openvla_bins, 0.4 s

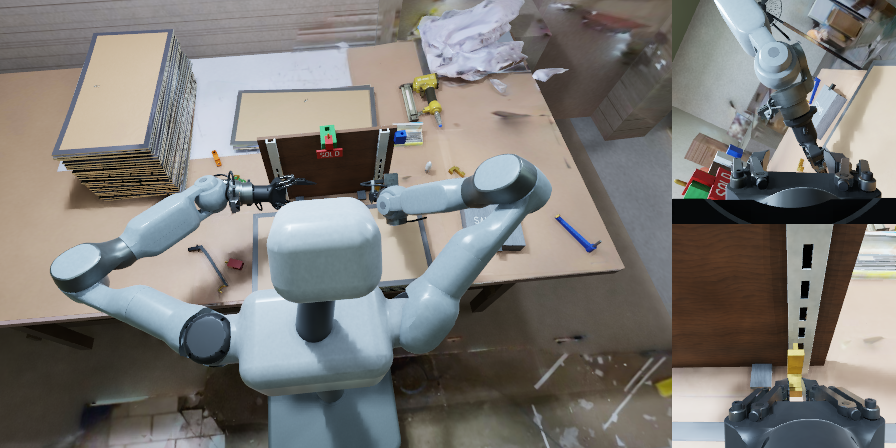R 146 -110 1356, -8 -17 98, 99 -10 6, 16. L -70 -90 1132, 97 -3 23, -10 84 53, 65. Camera 1215, -1 -47 -88

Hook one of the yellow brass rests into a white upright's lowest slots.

130 127 134 131 131 129 0 128 128 128 128 128 128 185
